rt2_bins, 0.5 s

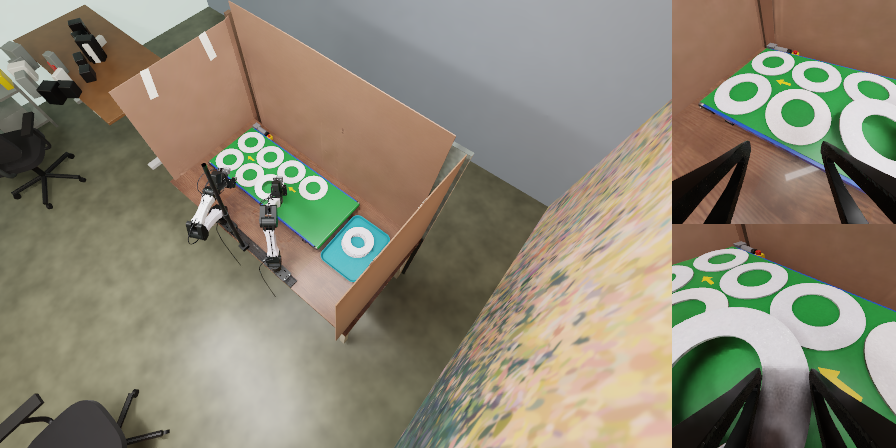R 411 126 110, 61 56 -56, 68 -74 -1, 49. L 208 355 213, 75 37 -54, 44 -90 0, 72. Camera -278 -984 2001, 34 30 -89, 66 -75 0

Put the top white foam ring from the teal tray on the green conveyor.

0 128 128 122 128 128 128 133 128 128 128 128 128 128 58
